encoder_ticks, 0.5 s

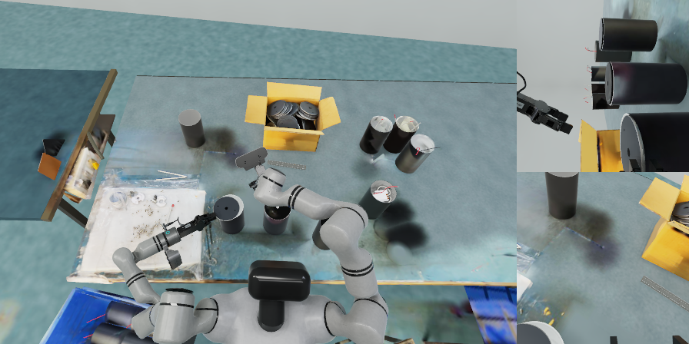R joints -41 -74 -13 -65 -49 -55 216, 454 26 274, 53 5 -85, 41 -89 20, 63. L joints -2 -109 51 77 77 96 -5, 349 209 169, 55 -83 -12, -6 10 -99, 17. Camera -82 45 1189, 53 0 -85, 2 -100 2
1583,1211,1902,1310,1495,1418,4507,63,2021,809,2627,2922,2929,3141,1988,17

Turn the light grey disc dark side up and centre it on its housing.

1583,1211,1902,1310,1495,1418,4507,64,2029,837,2639,3001,2960,3127,1903,0
